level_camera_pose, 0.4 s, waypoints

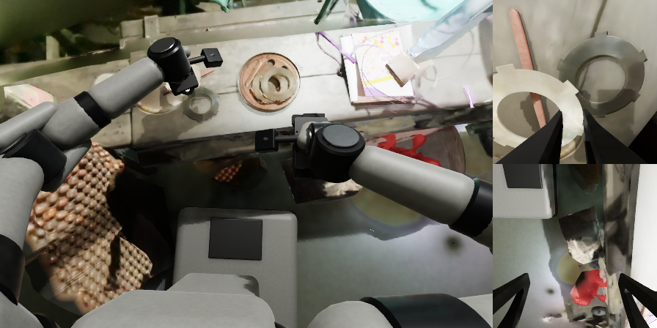R 110 607 150, -1 100 -1, 2 1 100, 89. L -182 691 356, 0 100 0, 39 0 -92, 20. Camera 744, -3 98 20, 100 3 0
R528652287499600499502501600089 L454673339500600500539500408020

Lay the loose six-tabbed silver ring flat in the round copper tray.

L495673339500600501512501401000
